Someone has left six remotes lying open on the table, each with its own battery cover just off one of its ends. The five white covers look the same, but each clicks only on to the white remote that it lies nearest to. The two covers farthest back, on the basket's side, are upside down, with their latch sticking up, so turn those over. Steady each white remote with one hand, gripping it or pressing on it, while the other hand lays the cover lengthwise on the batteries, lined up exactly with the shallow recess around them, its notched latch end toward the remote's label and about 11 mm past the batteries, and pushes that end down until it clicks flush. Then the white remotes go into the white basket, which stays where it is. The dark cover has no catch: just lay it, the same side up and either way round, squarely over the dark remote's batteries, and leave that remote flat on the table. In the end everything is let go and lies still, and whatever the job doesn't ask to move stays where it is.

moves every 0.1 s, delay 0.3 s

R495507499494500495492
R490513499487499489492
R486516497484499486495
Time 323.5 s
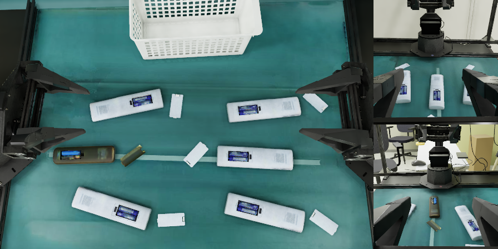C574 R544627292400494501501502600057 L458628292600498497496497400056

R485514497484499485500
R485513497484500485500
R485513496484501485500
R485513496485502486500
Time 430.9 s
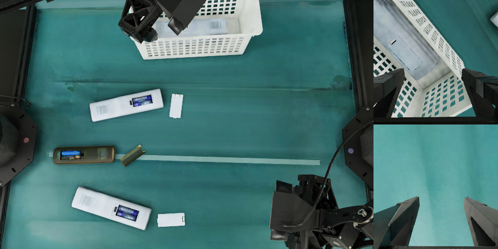C574 R546673252465594507517499598039 L488661348520598501438514423055

R508501510502497502500 L502503462500522503484
R506501508 L502504462500522503484
R506502507501498501500 L502504463500523503491
R505502507501498502500 L501506464499523504500
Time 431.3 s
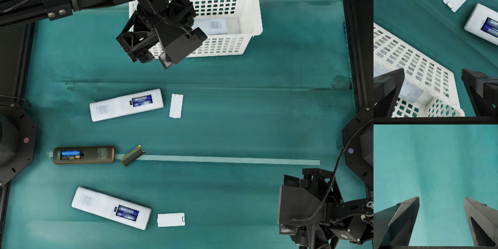C574 R548673255462592507515499599040 L489663335515599496418510444052

R506503508502498501500 L501507464499523504500
R506503508502498501500 L501510464499522504500
R506503507502498501500 L501512463499522505500
R505502507 L501514463498523506500
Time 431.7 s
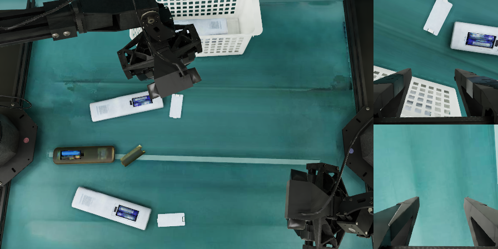C574 R549672257460591507514499599040 L490665325510599494406507467040

R505502507501498501500 L501515464498523506500
R505503507 L502515464498523505500
R505503507501498501500 L502514465498522504500
R505503508502498501500 L503513464498522504500
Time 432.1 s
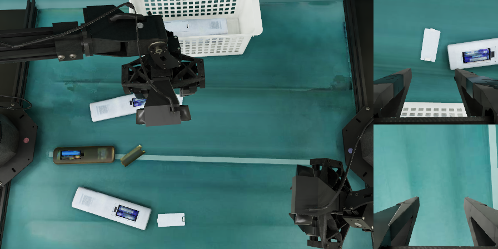C574 R551671259457590507512499599040 L490668311503600491400503499040

R505503508502498501500 L503512465498523504500
R505503508502498501500 L504511464498523504500
R505504508502498501500 L504511464498523504500
R505504508501498501500 L503512464498523503500
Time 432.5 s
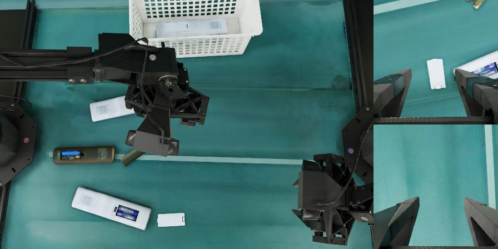C574 R552671261455589506511499599040 L490672299496599490404499527040

R505504507501498501500 L503512464498523503500
R505504508502498501500 L503511464498523503500
R505504508502498501500 L503511464498523503500
R505504508502498501500 L503512464498523503500
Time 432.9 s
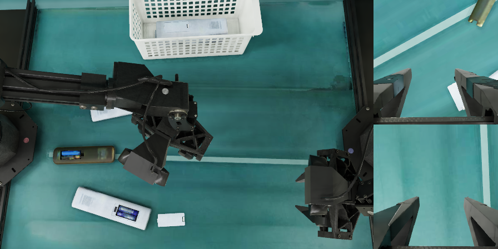C574 R554670263452588505509499600040 L491676287489599490416496554040

R505504508502499501500 L503512464497523503500
R504504508502499501500 L503512464497523503500
R504504508501498502500 L502512463497522503500
R505504508 L502511463497522503500
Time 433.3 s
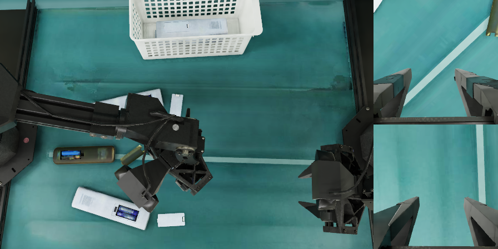C574 R555670265450586504507499600040 L492679275484598492435496576040

R504504508501499501500 L502510463497522502500
R504504508502499501500 L502511466497521502500
R504504508502499501500 L502511470497519502500
R504505507502499501500 L501511474498516502500
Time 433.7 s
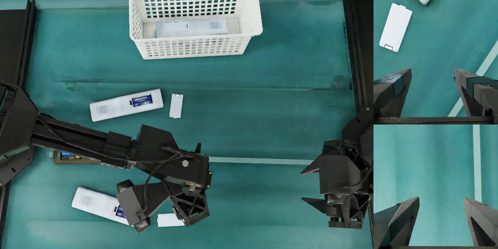C574 R556669266447584503506500600040 L492683263480598494459497591040

R503505506 L501509479498513502500
R502505505 L500510485499510502500
R502506505501500500500 L499511491499508503500
R502506505 L500511494499506503500
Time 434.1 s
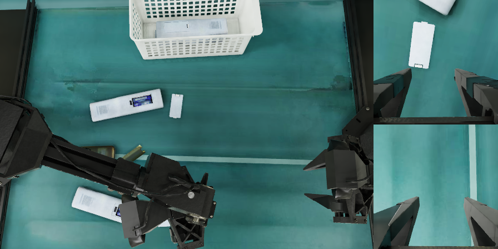C574 R558669268444583502505500600040 L493687253477597496481499598040

R502505504 L500509495499505503500
R501505504 L500509495500505503500
R501506504502500499500 L499509494500505503500
R502506505 L498508493499505502500
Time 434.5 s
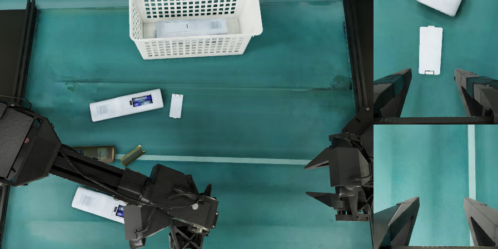C574 R558669269443582501504501600040 L493690251475597497490500600040

R501506504 L499506495499504502500
R501506503 L500503497
R501506503 L499502497
R501506504 L499501497
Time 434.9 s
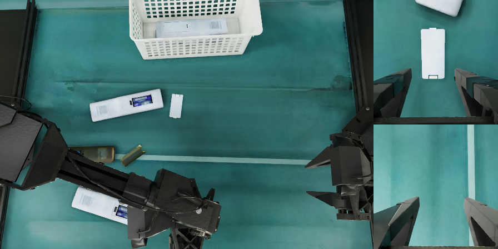C574 R558668269442581501504501600040 L493693250473596498496501600040

R500505502 L499500497
R500504502 L499500497
R500503502 L499501498
hold
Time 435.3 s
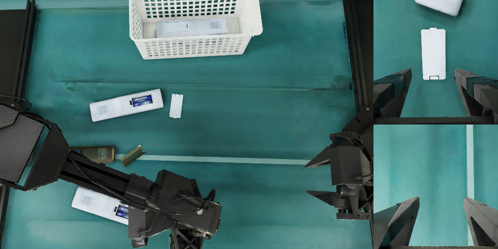C574 R559669270443582502504500600040 L493693250472596498497501600040

hold
hold
hold
L500502500
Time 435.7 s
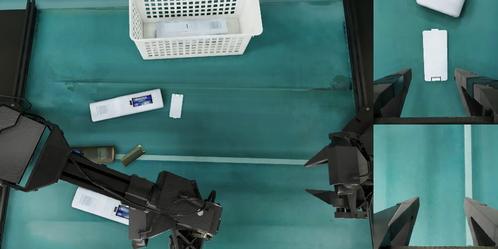C574 R559670270443582503504499600040 L493694249472596498497501600040

L499505500
L499506500501500499500
L499508501
L498510501
L497509503
L497509503501498501500
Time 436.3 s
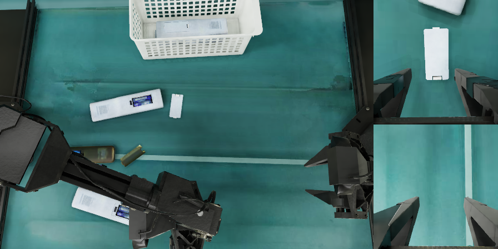C574 R559670270443582503504499600040 L493694249473596498498501600040

L497511503
L498509503
L498510503
L498510503
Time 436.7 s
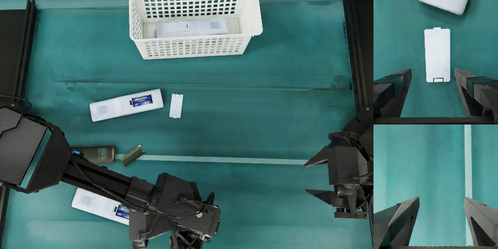C574 R559670270443582503504499600040 L493696248473596498498501600040

L498511503
L498512503
L498510503
L497510503
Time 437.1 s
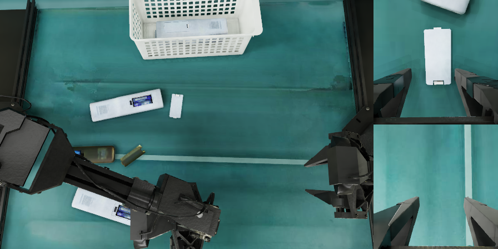C574 R559670270443582503504499600040 L493699248473596498497501600040

L496509504501499502500
L496509504501499502500
L495509504502499503500
L495509504502499503500
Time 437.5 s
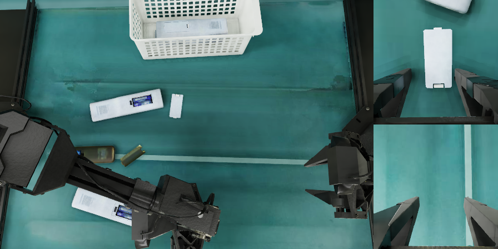C574 R559670270443582503504499600040 L493701248473596498497501600040

L500500500500500500500
hold
L500499500
hold
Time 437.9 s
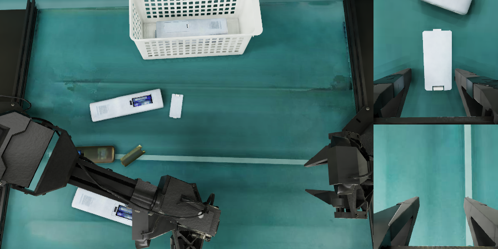C574 R559670270443582503504499600040 L493702248472596499497501600040

L500500500500500500495
L499501500500500500495
L500500500500500500490
L500500501500500500490
L500500501500500500490
L500500500500500500490
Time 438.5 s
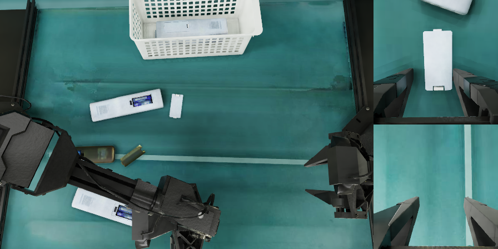C574 R559670270443582503504499600040 L493702248472596499497501600034

L500500500500500500490
L500500500500500500495
R491501497497501498517 L500491500502493498495
R482503493494502496517 L500481501504487496495
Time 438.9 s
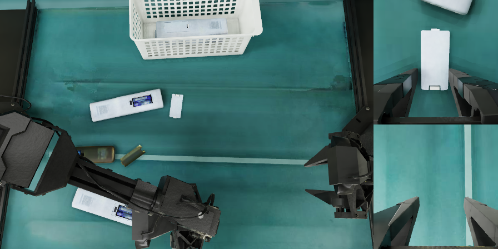C574 R559670270443582503504499600040 L493702248472596499497501600027

R474503492491503495510 L500477501505482494505
R471501490489503496500 L501475500505480492500
R469500490488503498500 L502477501504479491500
R469500489488502500500 L501479501504479491500
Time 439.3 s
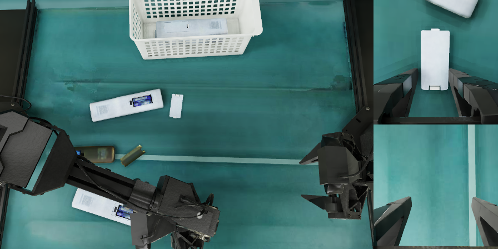C574 R556672269447585500504502600056 L493700248474596499487498599026

R469499489488501502500 L500480502504479491500
R469498489489501503500 L498482501503479492500
R468498490489501504500 L496483501503478492500
R467498490490501505500 L496484501502478492500
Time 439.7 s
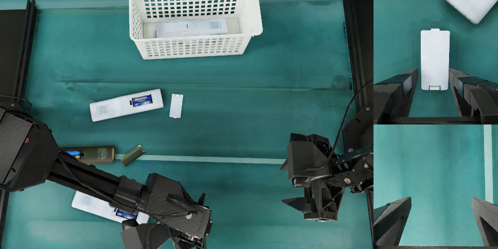C574 R546674267450586491506514599056 L493695248483598499461494592026

R468498491491502506500 L494486502502478493500
R468497490491502507500 L493486502502478493500
R468497490492501508500 L491489503502478494500
R467497491493501509500 L490490502501478494500
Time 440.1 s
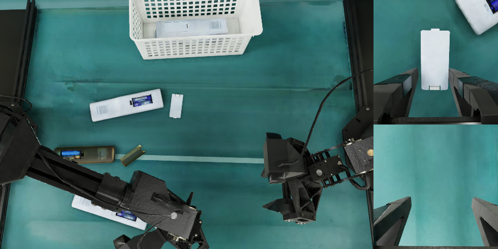C574 R538676264449584483505523597056 L492691249490599499440495580026

R467496491495502509500 L489491503501478494500
R467496492495503509500 L488492503501478494500
R467496491497503510500 L486494503500478494500
R468495492497503510500 L486494503500478494500
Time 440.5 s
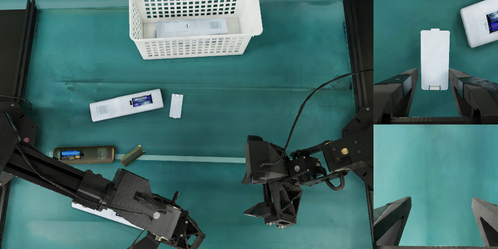C574 R527678261442578476503531595056 L489689249497600499418498557026

R468494491499502510500 L486494504500477494500
R469495490499502510500 L486495503499477494500
R468495488500503510500 L485495503498478494500
R469495487501502511500 L486496503498478494500
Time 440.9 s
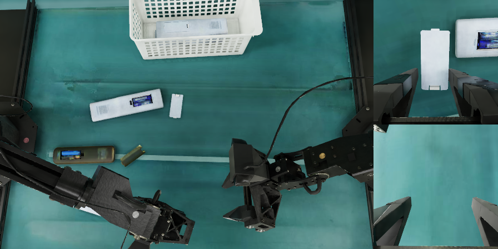C574 R517679259435572476502533594056 L484688250502600500405502531026

R469494487503503511500 L486496504498478494500
R469493488504503511500 L486497504498478494500
R470493488503505509500 L486497504497478494500
R470493489503506509500 L485497503496478494500
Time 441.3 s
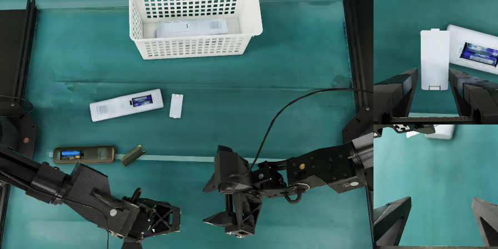C574 R507681257428566480502531595056 L479687251508600500400508502026

R470493488504506509500 L486497503496478494500
R470494488505506508500 L486497503495479494500
R473493489505506507500 L486498503495479494500
R476493490504506507500 L485499503495478495500
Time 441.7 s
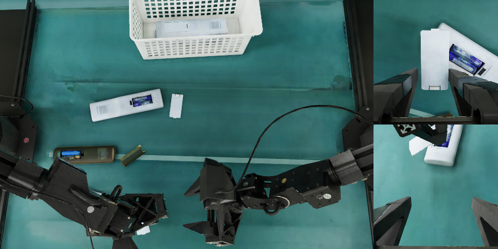C574 R498683255422561487503525597056 L474686252513599499404513477026

R478492491504506506500 L486500503494479495500
R479492491504506505500 L486500503494479495500
R480493492504506505500 L487501504493479495500
R480493493504507504500 L487502503493479495500
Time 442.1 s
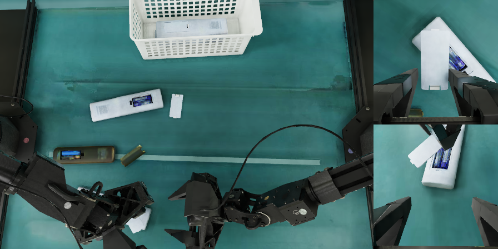C574 R488685253417556499510516598056 L468686253520598498417515447026

R482495494504507503500 L489504503492479496500
R483495495503507503500 L490505502492480496500
R489492494501504503500 L494504502495487497500
R490492495501503503500 L496505502496489498500
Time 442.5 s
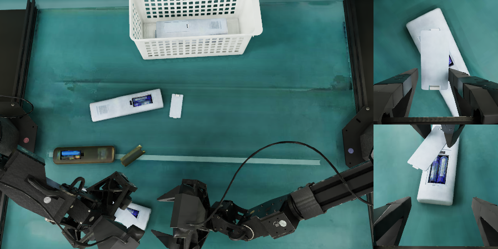C574 R481687253417554510517508598056 L463686254525597495435513425026

R490492496502503502500 L497507502496488499500
R490492496502503502500 L498508502496487499500
R493489494500502502500 L499505501497492499500
R494489493500502502500 L499507501498493500500
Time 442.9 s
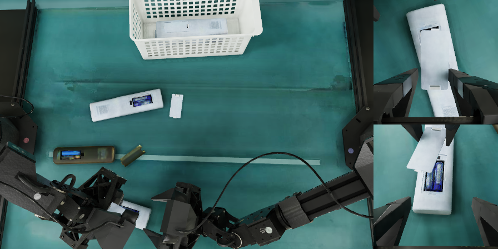C574 R477690253417554518523503597056 L461687255529596493451508413026

R493489494500502503500 L499508501497492500500
R492490494500503502500 L499510502497490500500
R491489495501503502500 L499512501497490501500
R494488494 L499511502499493501500
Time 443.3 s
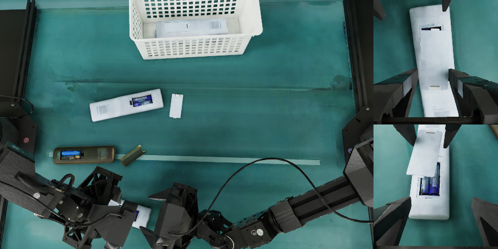C574 R476692254419554523527500596056 L461688255530595492462505408026

R496486493499500503500 L498509502500497501500
R497485492498499503500 L498508502
R497485492498499503500 L498507502
R497485492498499503500 L498507502
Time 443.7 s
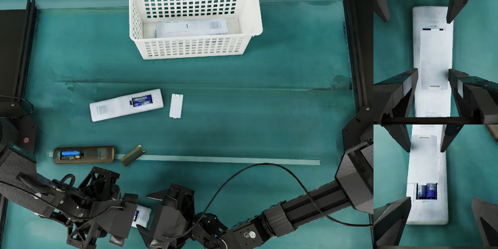C574 R474694255420554527531497595056 L461690254531595492472501404026

R497484492498499503500 L498507502
R497485493499499503500 L499505502
R498487495499499503500 L500503501
R499489498
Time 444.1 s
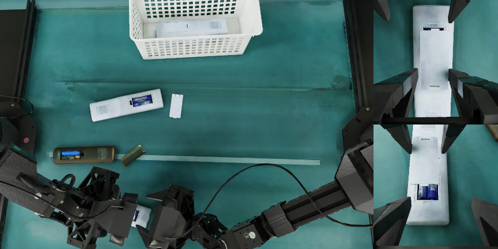C574 R474693255420554527531498595056 L461690255531595492472501404026

R499492500
R500496500
hold
hold
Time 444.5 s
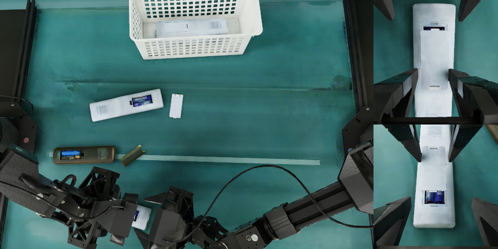C574 R473690253419552526529499596056 L461691255531595492472501404026

hold
R497507498 L500502501
R493512496500501500500 L501504501
R494513496 L500503501
R497515498 L500503500
R499514499 L501504500
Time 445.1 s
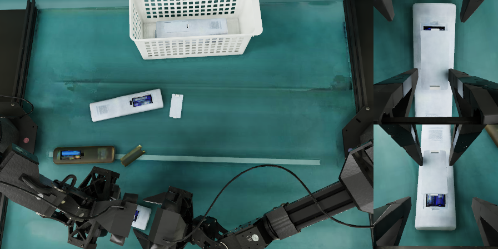C574 R472690253418551525530500596056 L461692255530595492472501404026

R499516499 L501505501
R500518499 L501505501
R500519500 L501504502
R500514500 L501502502
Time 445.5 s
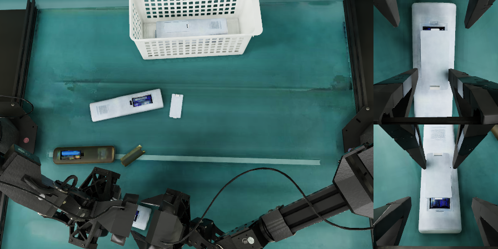C574 R471692252418551526530500595056 L461693255530595492472501404026

R500515500 L501502502
R500516500 L502503502
R500518500 L501503501
R500516500 L501503501
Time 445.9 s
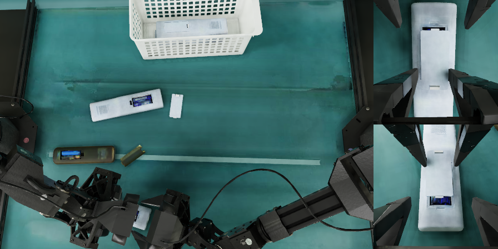C574 R471694252418551526530500595056 L461694255530595492472501404026

R500512500 L501502501
R500510500
R500509500
R501509500
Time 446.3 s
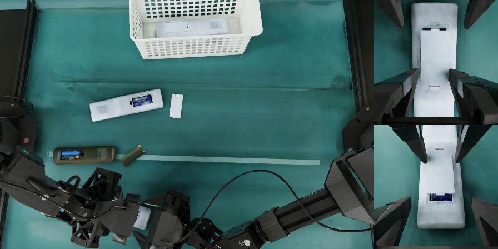C574 R471697252418551526530500595056 L461695255530595492471501404026

R501509500
R500506500
R500504500
R500502500
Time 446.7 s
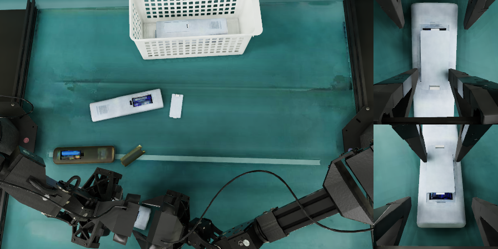C574 R471698252418551526530500595056 L461696255530595492471501404026

hold
hold
hold
hold
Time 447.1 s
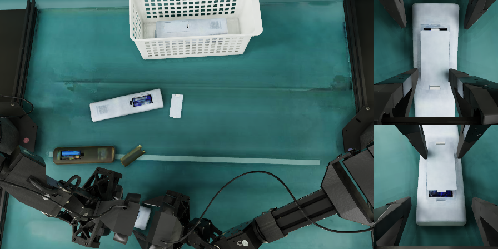C574 R471699252419552526530499595056 L461696255530595493472501404026

R500500500500500500477 L503500499
R500500500500500499477 L506501498
R500500500500500499485 L505501498
R501501500500500500485 L505499498
R500500500500500500485 L503499498
L503498498
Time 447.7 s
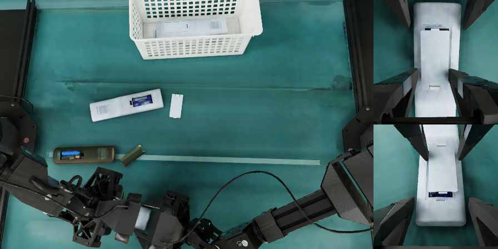C574 R471699252419552526530499595049 L461696255530595493472502404026

L503498498
L503498498
L502498499
L501499499
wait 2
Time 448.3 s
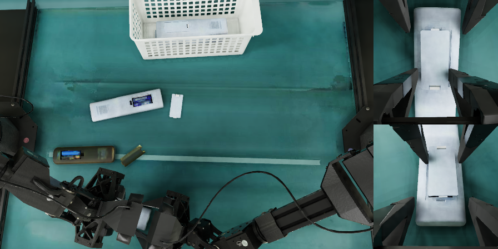C574 R471699252419552526530499595049 L462696255530595493472501404026

L500500498
L498501498
L498504498501500501500
L497506499501499502500
L497507499501500503500
L496509500501500503500
L496507500
L496505501
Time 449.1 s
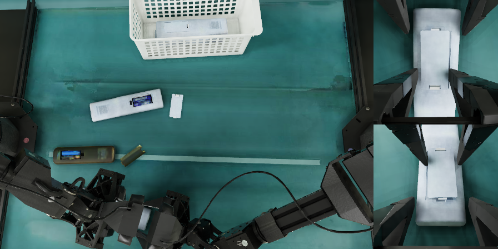C574 R471699252419552526530499595049 L462697255530595493472502404026

L497504500
L496504501
L496504501
L496504501
L496504501
L496504501
L496504501
L498502500501500501514
L500500500501500501514
L500493500501500501509
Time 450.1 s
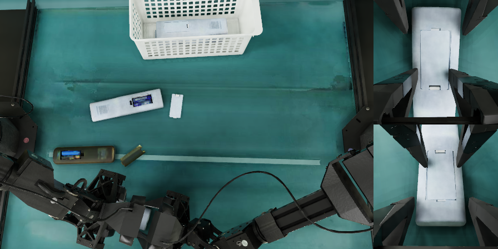C574 R471699252419552526530499595049 L462698255529596494472502404026

L500487499
L501488499
L502489498
L502492497
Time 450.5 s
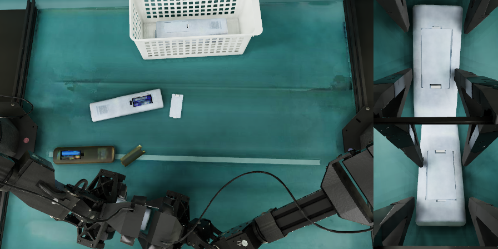C574 R471699252419552526530499595049 L462698255527596495473503404039

L502493498
L503493498
L503493498
L502495498
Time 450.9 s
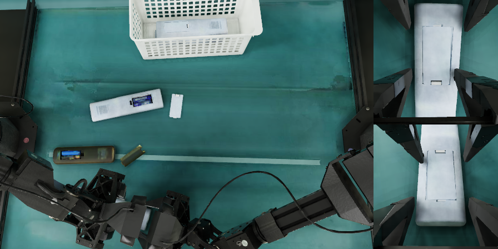C574 R471699252419552526530499595049 L462697255526597496473503404039

L501497499
hold
hold
hold
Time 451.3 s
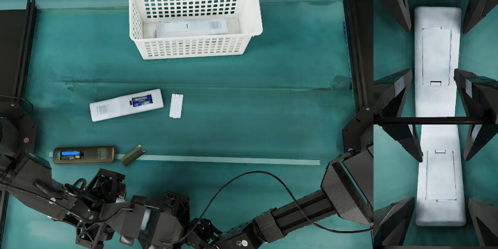C574 R471699252419552526530499595049 L462695255527596495473503404039

hold
R501497500 L499485499
R501495500 L500470499
R502496500 L500475499
R505481501 L499475499
R509468502500499499490 L498473498
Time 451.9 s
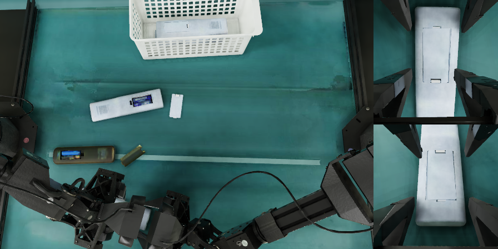C574 R471699252419552526530499595049 L462692255527596495472503404039

R511463511499498499490 L497472494
R512464519498496499490 L494478492
R513472530498495498490 L494488492
R511477541499495497490 L496494494
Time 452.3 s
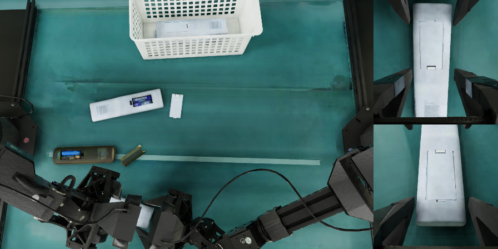C574 R473695253420554526529498596049 L462682254528596495472503404039

R510480541499496498490 L498497496
R511481539499496498490 L499498497
R512481538499495498490 L499498497
R512482535499495499490 L499499497
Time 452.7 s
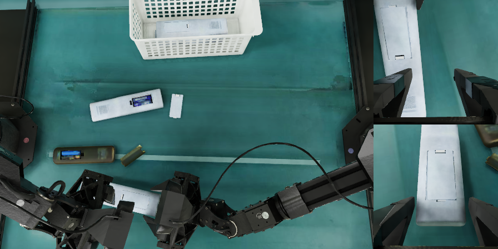C574 R478687261421557520523499597049 L459678252527596495472503404039

R512483537498496499490 L498499497
R513484538498496499490 L498499496
R513485537498497500490 L499499496
R513485538499498500490 L499499496
